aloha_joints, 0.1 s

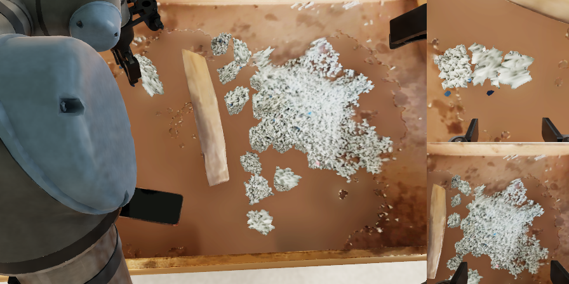R joints -71 -54 -112 -77 81 15, 380 -307 433, 49 0 -87, 1 -100 1, 88. L joints -86 -115 -97 -59 90 65, 619 157 95, 0 0 -100, -88 -48 0, 70. Camera 67 6 767, 46 -6 -89, -7 -100 3
[-1.502, -1.999, -1.687, -1.030, 1.571, 1.135, 0.80, -1.243, -0.939, -1.951, -1.338, 1.413, 0.264, 1.00]

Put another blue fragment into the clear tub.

[-1.472, -2.037, -1.626, -1.054, 1.571, 1.219, 0.79, -1.243, -0.939, -1.951, -1.338, 1.413, 0.264, 1.00]
